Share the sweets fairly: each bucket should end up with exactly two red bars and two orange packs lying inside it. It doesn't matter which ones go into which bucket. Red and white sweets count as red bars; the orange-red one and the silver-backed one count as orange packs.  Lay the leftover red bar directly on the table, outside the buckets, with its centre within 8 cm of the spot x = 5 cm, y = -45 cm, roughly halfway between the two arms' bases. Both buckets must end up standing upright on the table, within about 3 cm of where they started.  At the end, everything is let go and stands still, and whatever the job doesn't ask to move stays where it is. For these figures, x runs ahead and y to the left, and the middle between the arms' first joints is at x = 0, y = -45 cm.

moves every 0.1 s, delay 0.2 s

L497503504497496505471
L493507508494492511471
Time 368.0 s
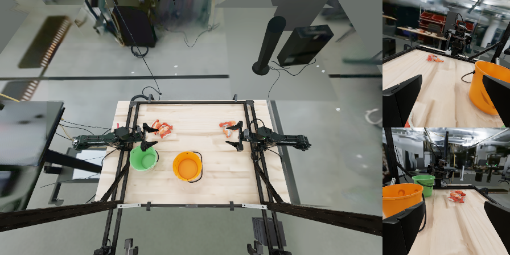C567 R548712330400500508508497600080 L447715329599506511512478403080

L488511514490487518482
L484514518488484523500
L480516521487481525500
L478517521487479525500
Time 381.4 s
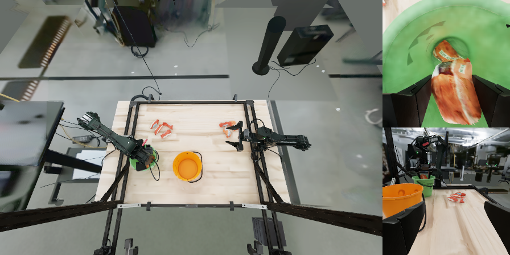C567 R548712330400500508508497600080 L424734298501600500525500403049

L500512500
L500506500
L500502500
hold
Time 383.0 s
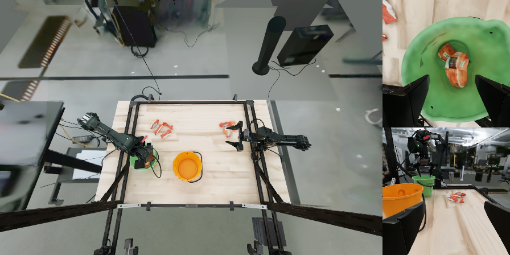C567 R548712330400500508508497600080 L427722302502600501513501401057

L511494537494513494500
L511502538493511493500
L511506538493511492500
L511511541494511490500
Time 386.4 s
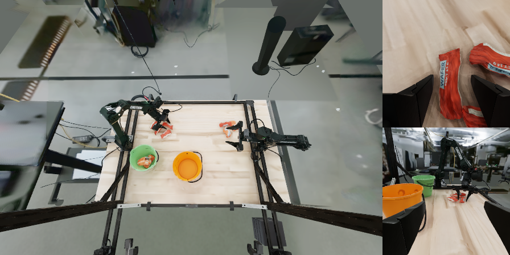C567 R548712330400500508508497600080 L453759363556578473457500410042

L500501500500500501472
L499502499499500501473
L499501500500500501473
hold
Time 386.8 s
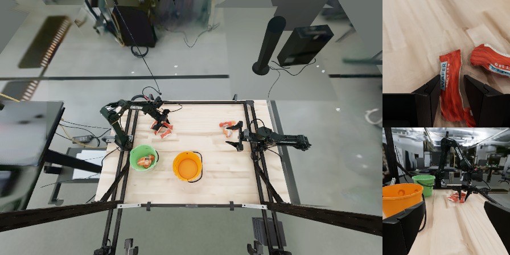C567 R548712330400500508508497600080 L454759363556578473457500410028

hold
L498488497
L497476494499500502490
L491462482499502504490
L487456472499503506490
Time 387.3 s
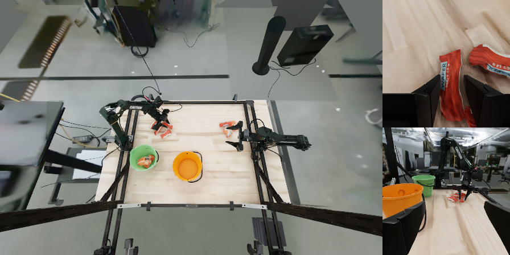C567 R548712330400500508508497600080 L453756363555579473456499410028

L481454461499503509490
L478454456499503510490
L476457452501502510490
L476458451501502509490
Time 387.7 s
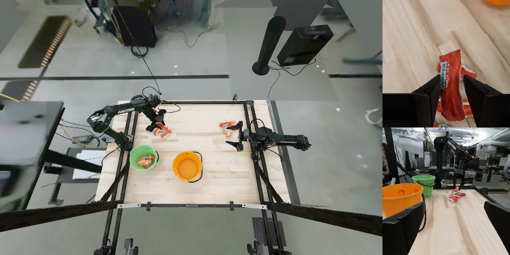C567 R548712330400500508508497600080 L447739350545584469453493412028

L474462449502501509490
L473464447502501508490
L472473445503500509490
L473480445504499509490
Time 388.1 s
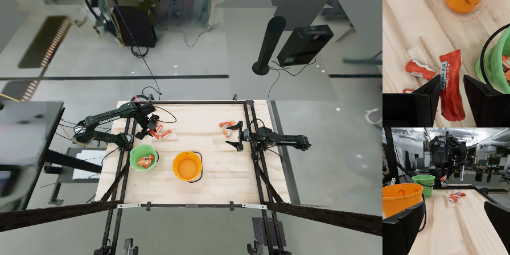C567 R548712330400500508508497600080 L437722330533590470451489413028

L477497452506497511490
L481510458506495513490
L486528465510492514490
L491539469512489515490
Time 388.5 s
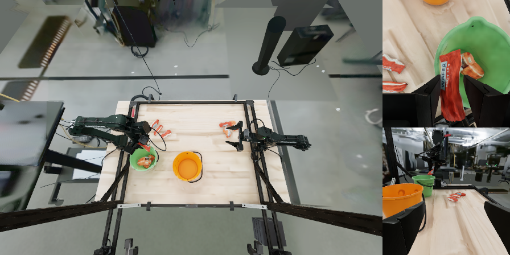C567 R548712330400500508508497600080 L427717309519596478455488412028

L496541479512490512490
L499536487509491509490
L500527493506495505490
L500521496504496503490
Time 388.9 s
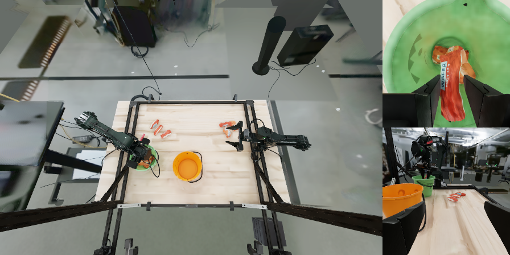C567 R548712330400500508508497600080 L424732299503600495468496405028

L501515498
L500512499
L500506499
L500502500
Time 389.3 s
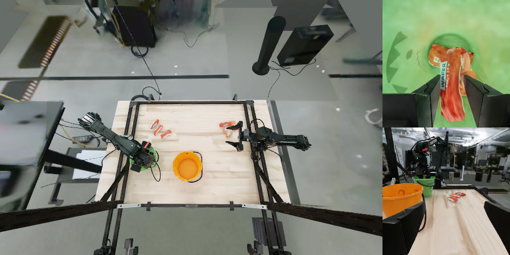C567 R548712330400500508508497600080 L423740297499600500472500404028

hold
hold
L501500500500500500514
L501500500500500500511
L501499499500500500509
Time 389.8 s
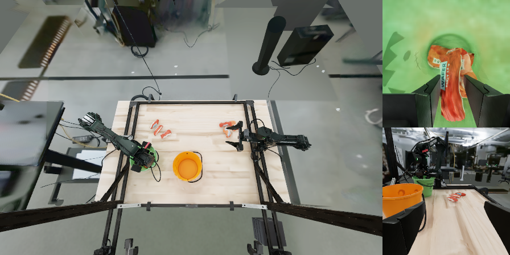C567 R548712330400500508508497600080 L424741297499600500472500404028

L501498499
L501485501500499499500
L501473502500498499500
L500457511501491496500
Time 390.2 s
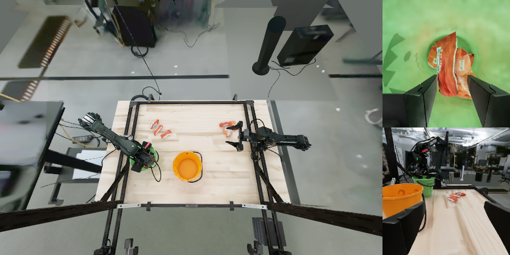C567 R548712330400500508508497600080 L424740297499600500472500404038

L499449519501485492500
L497454537500478488507
L496465551498473485507
L496486558498472484505
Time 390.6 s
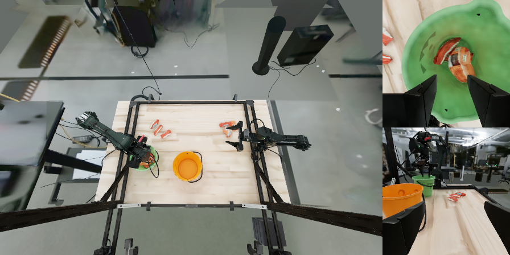C567 R548712330400500508508497600080 L424723303507600501487502401039

L496501558499473485500
L495516557501473486500
L495522556503472486500
L495531556507472487500
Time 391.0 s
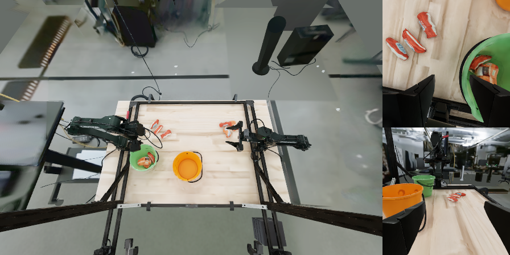C567 R548712330400500508508497600080 L422718326527596506526499403044

L495536556509471487500
L495536547510474488500
L496533539510478490500
L499526527508485492500
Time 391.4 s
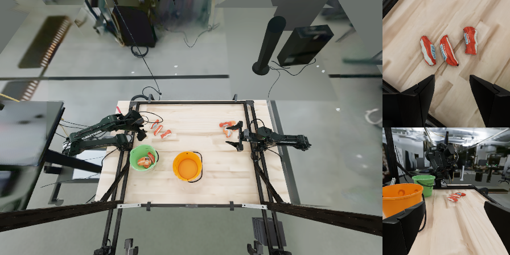C567 R548712330400500508508497600080 L420731347538588528561499421044

L499522519506489494500
L500517511504494497500
L500514507502497499500
L501507503
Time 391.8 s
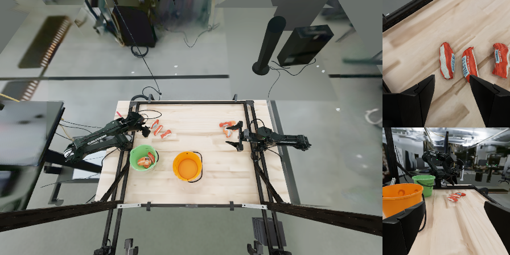C567 R548712330400500508508497600080 L420741358539580545576500434044

L500502501
hold
hold
hold
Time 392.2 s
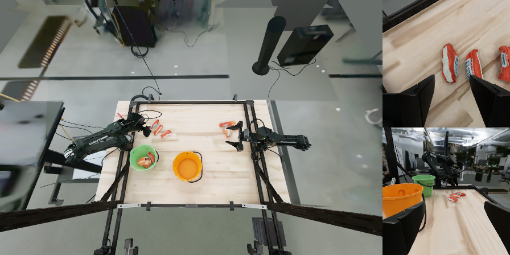C567 R548712330400500508508497600080 L420743359539579547577500436044

hold
L502511502
L504522504500499499500
L505526506
L506525507
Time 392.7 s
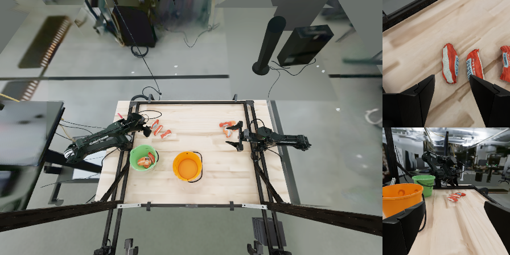C567 R548712330400500508508497600080 L420746360540578548577500436044

L505519507
L505515507
L504511506
L504508505
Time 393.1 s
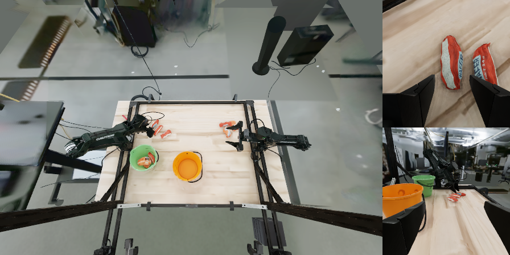C567 R548712330400500508508497600080 L422755362539579547577500437044

L502507502
L501505502
L501504502
L501504502
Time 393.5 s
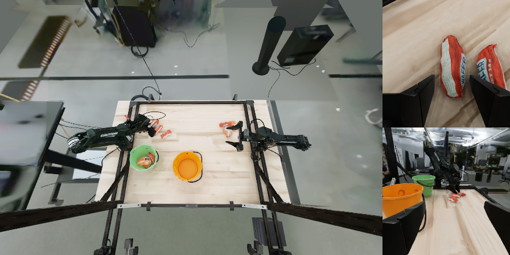C567 R548712330400500508508497600080 L423758364539579547577499437044

L501502501501499500460
L499502499500499500460
L499502498499500500467
L499502499499500500467
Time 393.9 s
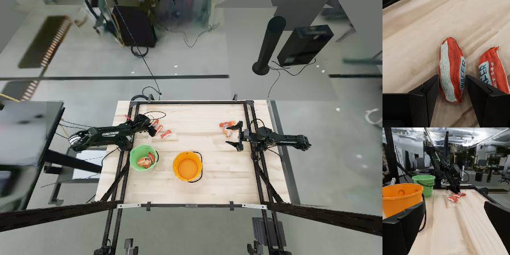C567 R548712330400500508508497600080 L424759365539578548578500437034

L498502499500500501467
L498502499
L499502499
L499502499
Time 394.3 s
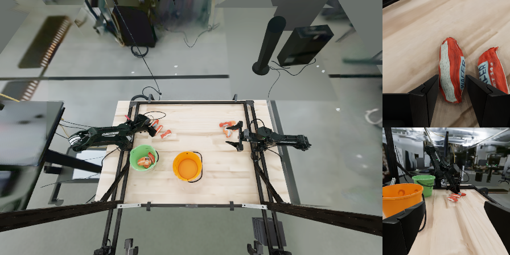C567 R548712330400500508508497600080 L424759365539578548578500437033

L499502499
L499502499
L500493498499501501490
L502484496
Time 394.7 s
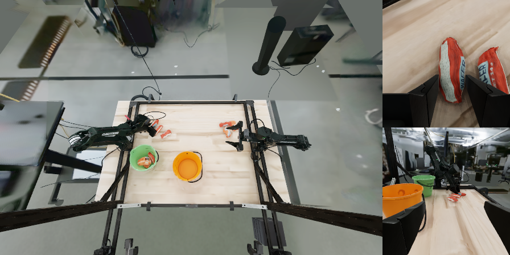C567 R548712330400500508508497600080 L424759365539578549578500437033

L512472486495503502490
L522463477493504502490
L529460465492506504490
L533461457493507505490
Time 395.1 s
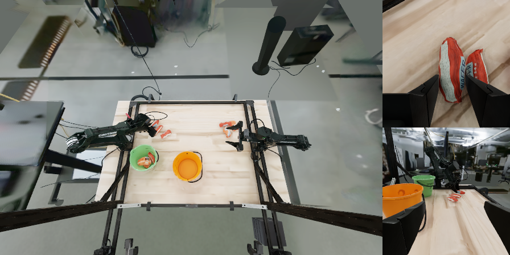C567 R548712330400500508508497600080 L427752361538582543575499434033

L536462453494508504490
L536464452494508504490
L536467451495507503490
L535468450497506503490
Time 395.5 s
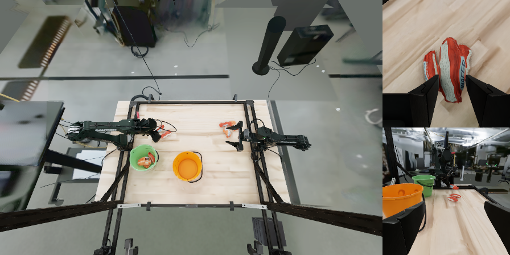C567 R548712330400500508508497600080 L440737344536588531569497427033

L535470449498505503490
L536471448498505502490
L537473448499504501490
L537473447500504500490
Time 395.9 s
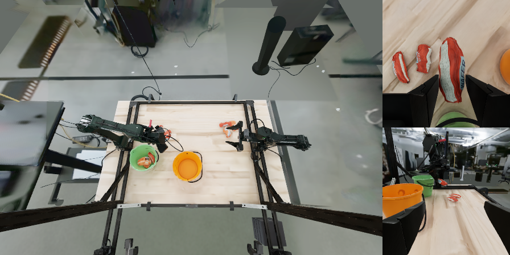C567 R548712330400500508508497600080 L455725323534591524562497422033

L538477447
L539482446498501500490
L541498449493494505490
L543510452489489509490
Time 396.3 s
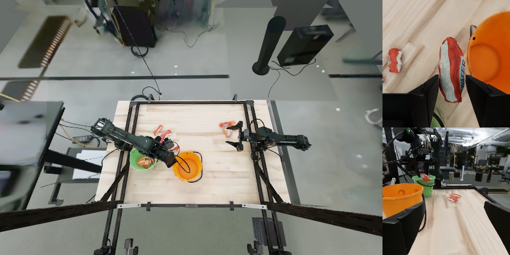C567 R548712330400500508508497600080 L470716302534592522558498419033

L538529467486483514490
L533541480483480517490
L524541493486481514490
L516534497489485510490
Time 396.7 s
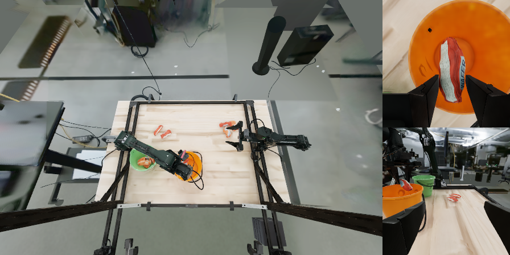C567 R548712330400500508508497600080 L485724286516598512572497431033

L509524499494491506490
L507520500496494504490
L504514500498497501490
L503511500
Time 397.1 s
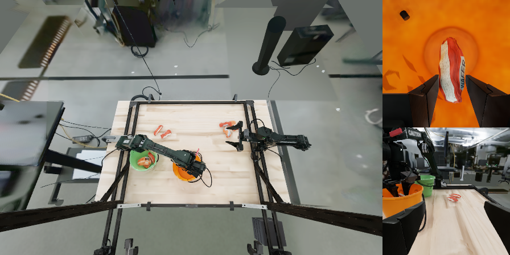C567 R548712330400500508508497600080 L491738285500600501584500446033

L501506500
hold
L501498500
L501498500
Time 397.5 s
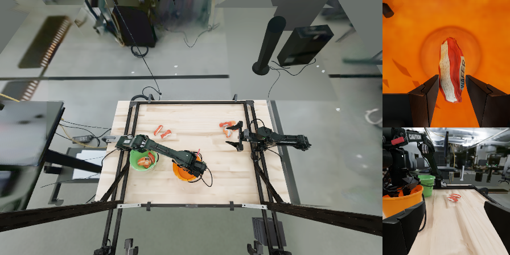C567 R548712330400500508508497600080 L491742285500600500585500448033

L502498500
hold
hold
L501499500500500500514
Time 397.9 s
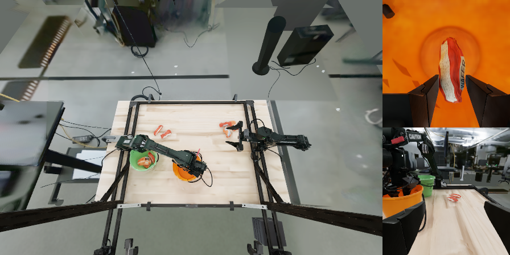C567 R548712330400500508508497600080 L491742285500600499585500448033

L501499500500500501511
L501499501500500500510
L500499500
L498485502
L497470503501500499500
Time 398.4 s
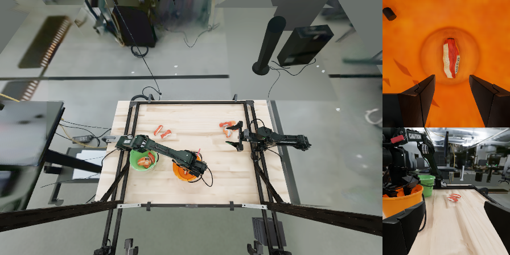C567 R548712330400500508508497600080 L492741285500600500586500448043

L490453510503501495500
L483446517504502492500
L469455529505503493506
L458468539506503495506
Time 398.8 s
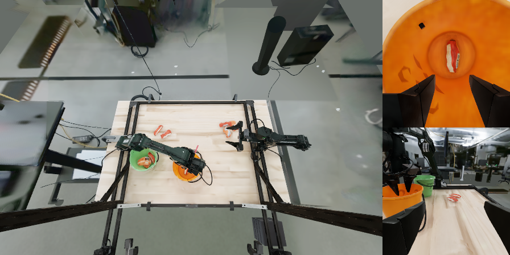C567 R548712330400500508508497600080 L489727288504600502585497448043

L453490547507503497500
L452505548507504498500
L451516547506503499500
L451520547506503498500
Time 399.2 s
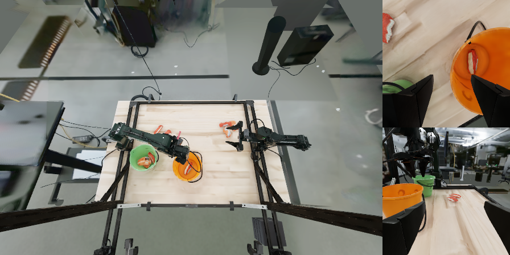C567 R548712330400500508508497600080 L473716303511599509582496443048

L452522546507502495500
L452524546508502494500
L453526546509500494500
L454527546510499493500
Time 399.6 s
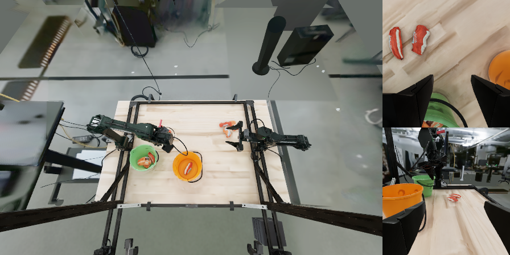C567 R548712330400500508508497600080 L453724322517597517580497440048

L459527541511498494500
L464526537512498494500
L474523528510498496500
L481520521508497497500
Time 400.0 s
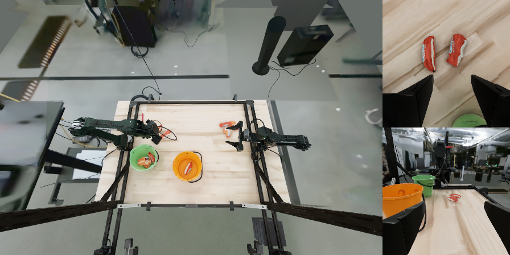C567 R548712330400500508508497600080 L435734340525592530580498440048

L490516513505498498500
L495515508503499499500
L499508503
L499503501
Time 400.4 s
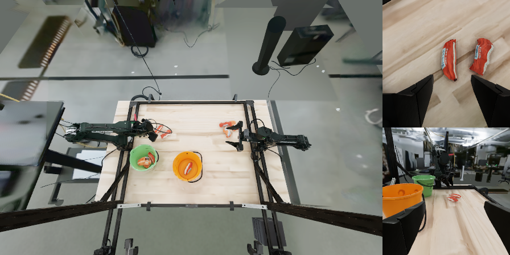C567 R548712330400500508508497600080 L428741347528587540582500443048

hold
hold
hold
hold
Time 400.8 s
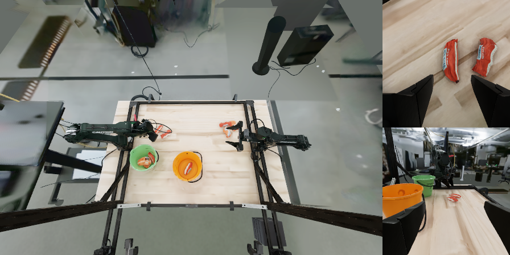C567 R548712330400500508508497600080 L428743348528587541582500443048

L503512502
L506525504
L506530506
L506527507
L505521506
